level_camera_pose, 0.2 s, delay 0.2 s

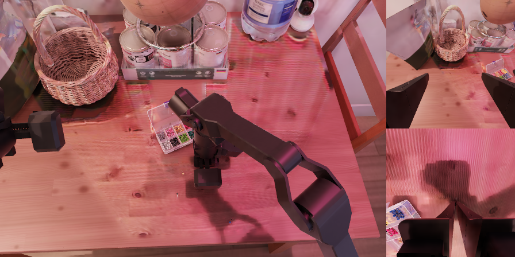R 29 776 322, 0 100 1, 3 1 -100, 3. L -303 496 285, -5 65 76, 100 1 6, 86. Camera 788, 0 88 47, 100 0 0
R507694331500600501503501400003 L424624321495565576600501506086

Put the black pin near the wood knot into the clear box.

R507691331500600502507502400000
